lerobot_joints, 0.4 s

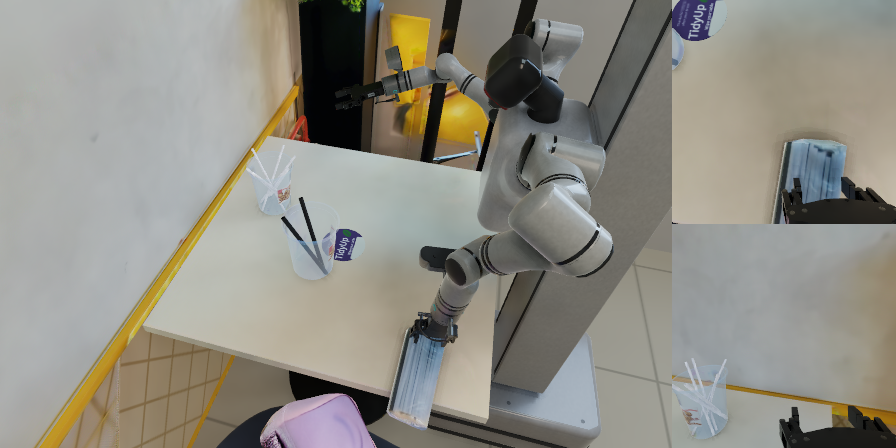R joints 9 114 -57 -86 -110 -52 122, 510 -326 199, 92 26 -30, 27 -96 -1, 64. L joints -5 -29 153 127 114 25 -142, 124 341 71, 9 -15 -99, -98 -16 -7, 54. Camera 166 910 963, 20 -67 -71, -96 -28 0
{"right_j1.pos": 8.8, "right_j2.pos": 114.2, "right_j3.pos": -57.1, "right_j4.pos": -85.6, "right_j5.pos": -109.8, "right_j6.pos": -52.1, "right_j7.pos": 122.0, "right_grip.pos": 100, "left_j1.pos": -5.5, "left_j2.pos": -29.4, "left_j3.pos": 152.7, "left_j4.pos": 127.2, "left_j5.pos": 113.8, "left_j6.pos": 25.2, "left_j7.pos": -142.1, "left_grip.pos": 84}

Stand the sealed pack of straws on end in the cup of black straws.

{"right_j1.pos": 8.8, "right_j2.pos": 114.2, "right_j3.pos": -57.1, "right_j4.pos": -85.6, "right_j5.pos": -109.8, "right_j6.pos": -52.1, "right_j7.pos": 122.0, "right_grip.pos": 100, "left_j1.pos": 32.6, "left_j2.pos": -31.7, "left_j3.pos": 136.9, "left_j4.pos": 121.1, "left_j5.pos": 145.6, "left_j6.pos": 5.6, "left_j7.pos": -145.7, "left_grip.pos": 97}
